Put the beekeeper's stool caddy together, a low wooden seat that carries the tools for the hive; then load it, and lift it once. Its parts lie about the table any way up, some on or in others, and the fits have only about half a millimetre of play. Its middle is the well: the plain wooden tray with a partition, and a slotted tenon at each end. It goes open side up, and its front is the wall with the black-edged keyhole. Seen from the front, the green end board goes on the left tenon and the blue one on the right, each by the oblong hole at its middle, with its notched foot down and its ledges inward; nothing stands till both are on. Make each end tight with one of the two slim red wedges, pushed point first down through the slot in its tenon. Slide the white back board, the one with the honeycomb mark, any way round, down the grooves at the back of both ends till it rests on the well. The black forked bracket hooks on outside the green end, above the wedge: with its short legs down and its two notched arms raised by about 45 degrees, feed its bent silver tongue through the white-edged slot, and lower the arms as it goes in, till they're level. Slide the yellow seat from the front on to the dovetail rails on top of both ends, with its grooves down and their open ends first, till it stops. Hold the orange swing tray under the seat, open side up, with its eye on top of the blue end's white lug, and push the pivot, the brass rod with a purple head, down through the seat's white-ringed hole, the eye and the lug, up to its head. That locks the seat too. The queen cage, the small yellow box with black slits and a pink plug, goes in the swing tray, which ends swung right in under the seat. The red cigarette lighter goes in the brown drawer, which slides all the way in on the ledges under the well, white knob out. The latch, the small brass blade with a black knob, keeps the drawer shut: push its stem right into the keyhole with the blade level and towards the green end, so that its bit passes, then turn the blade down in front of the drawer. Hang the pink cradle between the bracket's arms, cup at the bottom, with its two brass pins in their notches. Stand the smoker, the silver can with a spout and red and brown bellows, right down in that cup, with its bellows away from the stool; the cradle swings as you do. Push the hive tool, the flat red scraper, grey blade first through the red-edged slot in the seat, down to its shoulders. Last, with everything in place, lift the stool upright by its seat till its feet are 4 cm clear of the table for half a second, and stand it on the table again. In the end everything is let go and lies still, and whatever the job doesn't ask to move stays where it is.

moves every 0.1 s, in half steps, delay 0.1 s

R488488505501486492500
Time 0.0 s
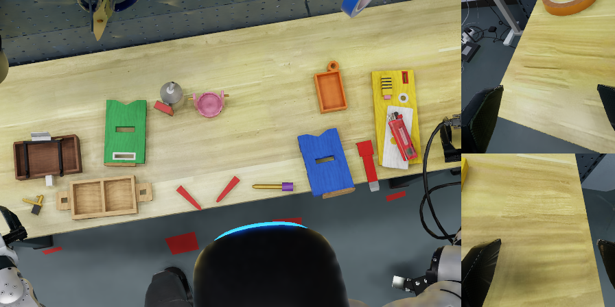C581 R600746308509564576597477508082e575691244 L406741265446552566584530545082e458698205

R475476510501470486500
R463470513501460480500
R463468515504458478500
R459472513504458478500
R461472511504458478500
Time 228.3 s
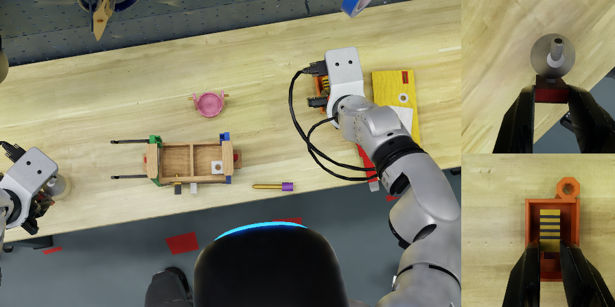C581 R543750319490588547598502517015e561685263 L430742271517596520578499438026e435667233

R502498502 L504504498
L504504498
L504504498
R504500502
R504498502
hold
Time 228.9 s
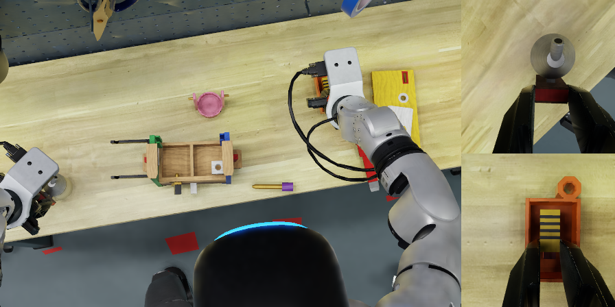C581 R543750320490588547598502518015e561685263 L431742271517596520578499438026e435667233

hold
hold
hold
R500500500498500500514 L500502500500500500518
R500500500498500500506 L500500500500500500518
L500500500500500500516
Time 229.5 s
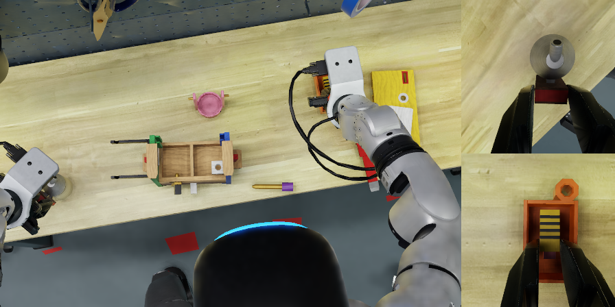C581 R543750320490588547598501518019e561685263 L431742271517596520578499438034e435667233

R498504496
R498504498
R498504498
hold
hold
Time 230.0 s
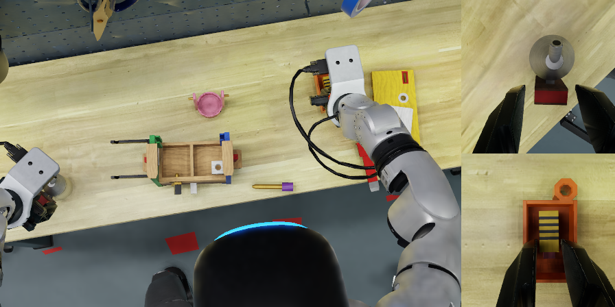C581 R544750320490588547598501518020e561685263 L431742271517596520578499438043e435667233

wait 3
R500480494 L498478496
R503460488502500500500 L496454494500498500500
R514454477510506503514 L522442508502490498507
R520456471520510505514 L550444528506484494507
R520460471524512508508 L564452533506482494505
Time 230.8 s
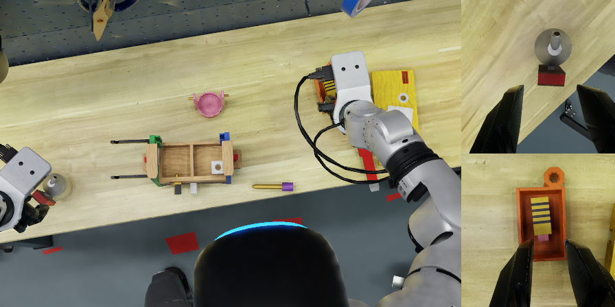C581 R547747315493588548598499517030e568685259 L431735271515597521580500440048e434662231

R520460479529512508519 L566458535506480494510
R524466480529514508518 L572462537506478494509
R532472478532516506510 L575464540508478495505
R527474492526512504500 L560474528506484494500
R529476492526512502518 L562478529506484494510
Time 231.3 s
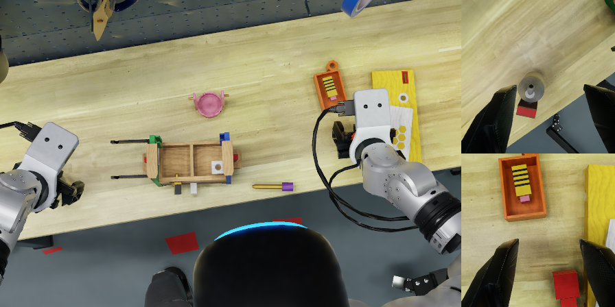C581 R552744305494579560600501509051e578687245 L444727278513595528588502453058e434659232

R535482482526514502518 L568478537506480494510
R544486471530516500510 L583476544509478493506
R533482486526512500500 L562480531506484494500
R533484488526510500500 L562484531506484494510
R535492480526512502500 L567484539508482495510
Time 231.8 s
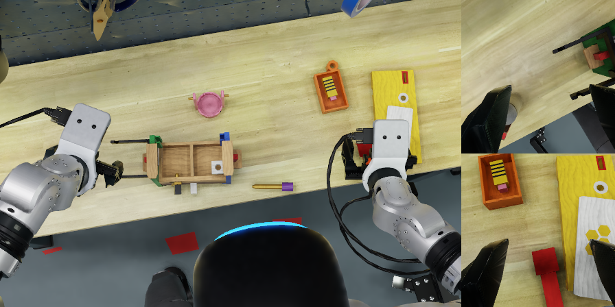C581 R559743299499568573600501500069e581688234 L457724285509594534595503467071e436663238

R542498467528514502500 L587486546511478493506e525552544
R532494480522512500500 L560486534508482495500e522544532
R533496480522510500500 L560490534508482495500
R536504475522510500500 L559492540510478497500
R543512463524514500500 L583500546511476493500
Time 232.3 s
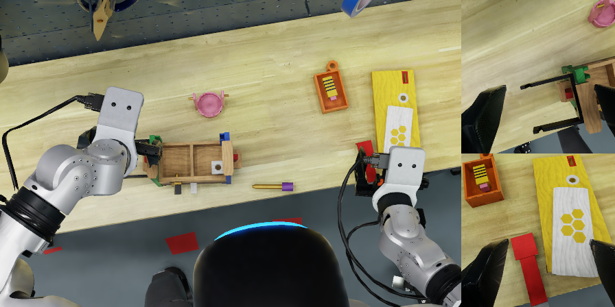C581 R564744293504558581600504493069e580689226 L470724292506592539598503479077e440671245

R534506474520510497500 L555494538510480495500
R525498486512506497500 L554500536508480495500
R517494493506502496500 L553506540510478497500
R510496495 L571512541511480493500
R508498495 L551508538510482497500e559542518
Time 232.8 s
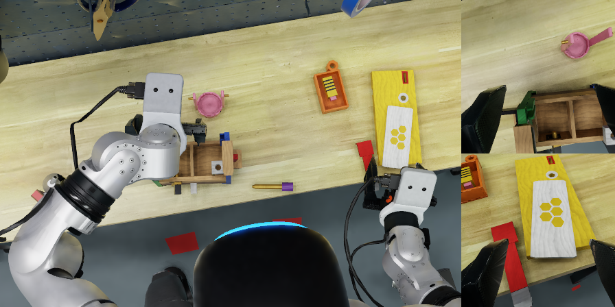C581 R569745289508549587599505488069e577692222 L486727300502589545600500497077e451682252

R507500492 L542506531508486499500e555538512
R507500492 L534506529508490499500
R506500494 L524504526508492501500
R504500498 L527504520506494498500
L529502516506496496500
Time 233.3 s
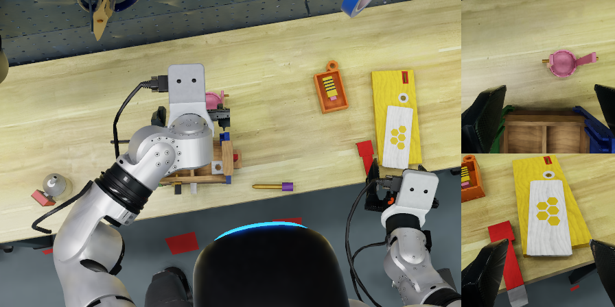C581 R569745288509549587599504488069e578691221 L491731305497588547600500507077e461688254

L529498514506498496500e530514502
L529496516506498496500e530514502
L527496514506498498500
L521498514
L523496512
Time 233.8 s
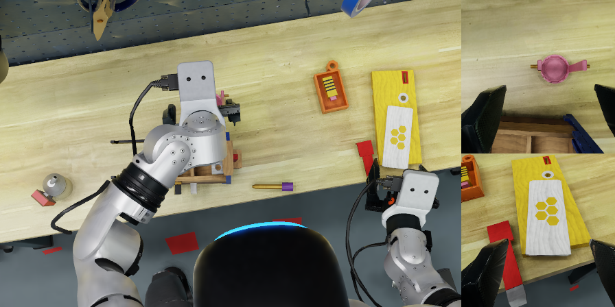C581 R570745288509549587599504488069e578691221 L494732306496587549599500510077e465690254

L519494509
L520490507504504496500
L522488508504504496500
L520486507504504496500
L520486507504504496500
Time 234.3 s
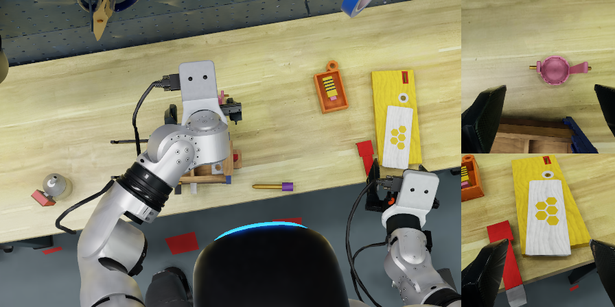C581 R570745288509549587599504488069e578691221 L495733307495587548599500511077e466690254

L516490505504504496500
L512492503
L508494503
hold
hold
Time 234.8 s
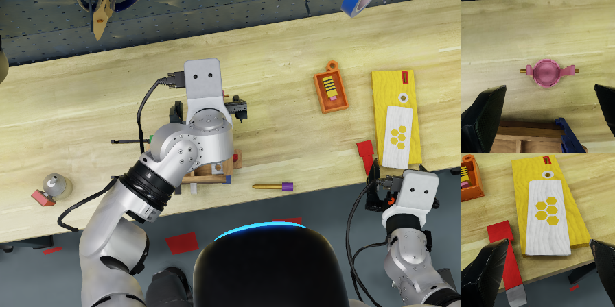C581 R570745288509549587599504488069e578691221 L497732308497586550600498510077e467690255

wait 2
R500502504 L500506502
R501506510498500498500 L500510506
R501508514 L497514508
R499512514498500498500 L495516510
R501512514 L495518508
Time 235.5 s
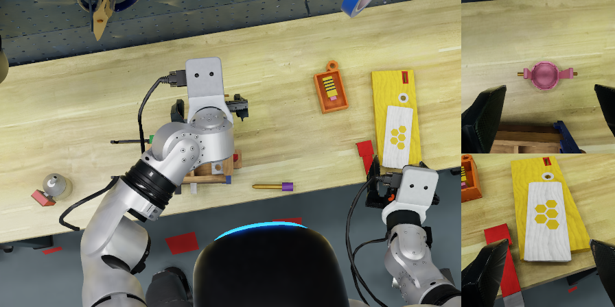C581 R570746290509549587599503488069e577692223 L497733309498586551600498509077e467690255

R501512514500500498500 L495518510502500502500
R501510512 L496514506
R501508510 L495514508502500500496
R501506514 L497514508
R501508516 L495516508
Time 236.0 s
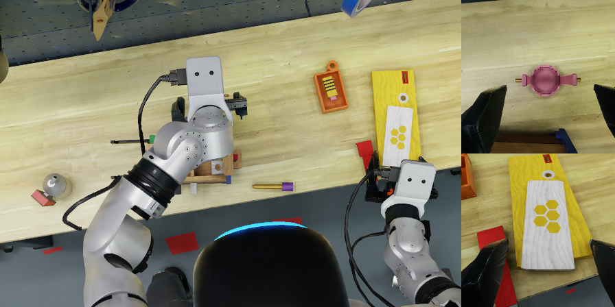C581 R570748292510549586599501488069e575694225 L497736310498586552600497508075e468690255

R501510516 L495516508
R501508512 L496514506
R500508506 L494510504
R500506500 L496504502
R498506498496502500460 L498502502500498502460
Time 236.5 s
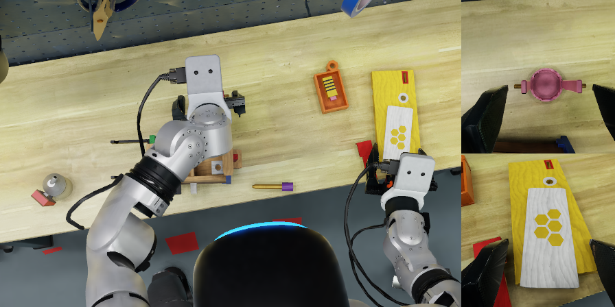C581 R570748295509548587599501489069e574695227 L497738311498586552600497509074e469690256

R498506498496502502460 L498502500500498502460
R496506498496500502460 L496502500500498502460
R496506498496500502460 L496502500498500502460
R496506498496500500460 L496502500498500502460
R498506498498500500460 L498502500498500500460
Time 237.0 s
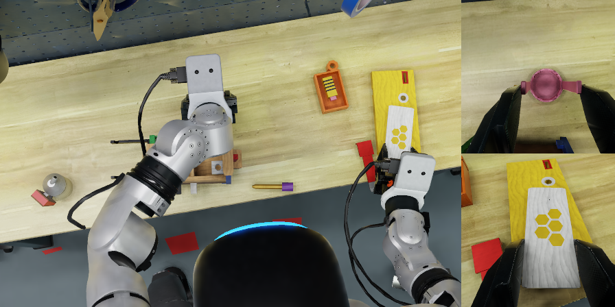C581 R571748295510548587599501488041e574695227 L497738312497586552600498509049e469690256

R498506496
R498504496
R498504496
R498506496
R498504496
R498504496
R498506496
R498504496
R494478500500498502490 L496478500
R492452503500494502490 L492456499502502502490
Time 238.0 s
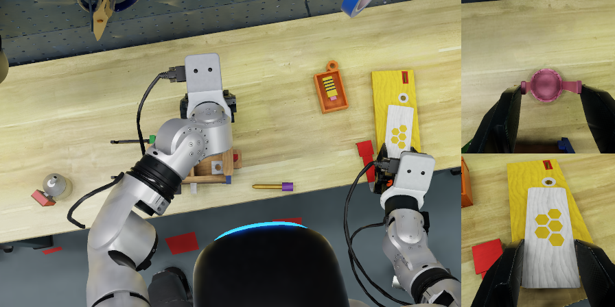C581 R570748296510548587599501488041e575694227 L496738312497586551600498509049e469689256

R474444504500486506490 L478434496504510502490
R457444509499478510490 L466422496504516500490
R454460505497478512490 L463428491504518500490
R454466503495476510490 L465432487502524498490
R452468503495476512490 L461432485502528498490
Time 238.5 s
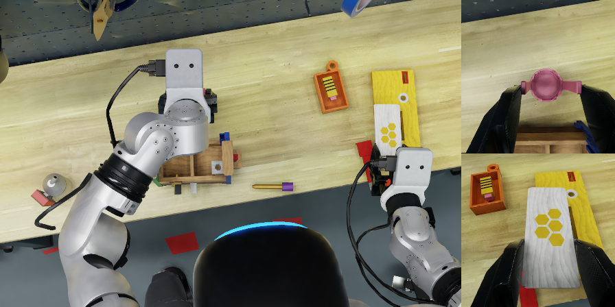C581 R564741295496553584600505502041e582688226 L489727309500586551600500500049e460686255

R454468501493474510490 L455434485502530498490e453476485
R450466502493472512490 L457434481502534496490e457474483
R446464502493470514490 L451436480502536498490
R454468505495476512490 L449448484502528502490
R450466502495474512490 L455452483502532500490
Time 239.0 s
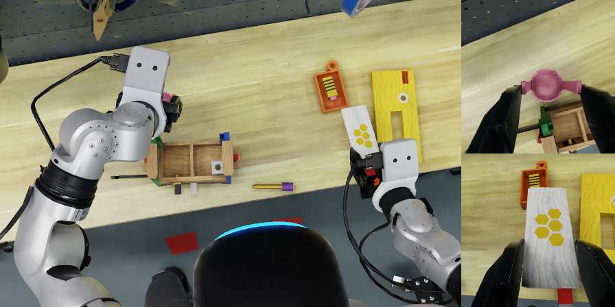C581 R554736293474559576597514522041e586682229 L478715304513587548597499477049e449679252

R442462502493468514490 L449450480504536500490
R458468505495476510490 L453460489506524502490
R454468503495476512490 L461464489506528502490e462444471
R446464502493472514490 L461466485504534500490e463434463
R436456503491464515490 L441468482506540504490
